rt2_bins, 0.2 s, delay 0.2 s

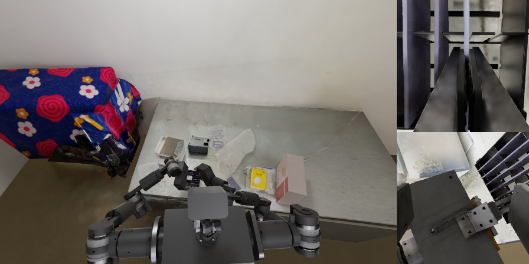R 387 2 205, 60 45 -66, -53 -40 -75, 59. L 390 74 50, -4 -30 -95, -99 16 0, 1. Camera -113 35 1246, 62 -4 -79, -5 -100 0

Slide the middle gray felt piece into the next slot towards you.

0 128 128 128 128 128 128 79 127 130 147 128 128 127 207
